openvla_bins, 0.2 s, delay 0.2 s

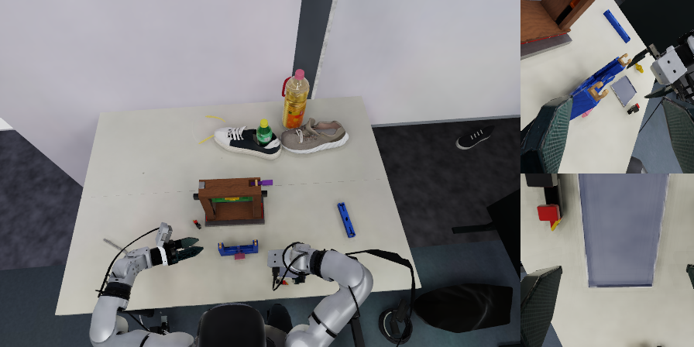R 113 298 967, -1 47 88, 7 -88 47, 81. L -187 211 897, 91 -19 37, 40 18 -90, 59. Camera 1035, 1 -47 -88

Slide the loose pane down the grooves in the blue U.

128 129 132 129 128 128 254 128 128 128 128 128 128 186
